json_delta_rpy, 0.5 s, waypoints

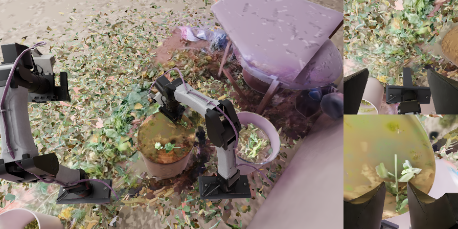R 297 -101 370, 6 5 -100, 77 -63 1, 31. L 274 360 602, 50 2 -87, 2 -100 -1, 87. Camera -162 -48 1218, 50 -3 -86, -3 -100 2

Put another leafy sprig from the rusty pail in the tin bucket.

{"right": {"position": {"x": 0.7, "y": 1.8, "z": -7.9}, "rotation": {"roll": 0.2, "pitch": 0.4, "yaw": 0.0}, "grip": 0.09}, "left": {"position": {"x": 0.0, "y": 0.1, "z": 0.3}, "rotation": {"roll": 0.0, "pitch": -0.1, "yaw": 0.0}}}
